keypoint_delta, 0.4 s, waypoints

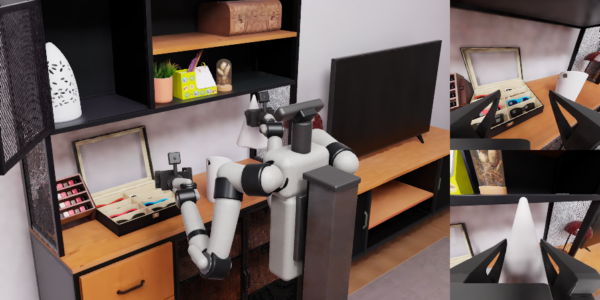R 117 597 2091, -38 -1 93, 93 0 38, 62. L -203 748 1809, -27 0 96, 96 -1 27, 89. Base. Camera 518, 0 34 94, 100 0 0

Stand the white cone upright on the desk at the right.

R538562556530499511454497483 L500500500504500501496500499 B500500500
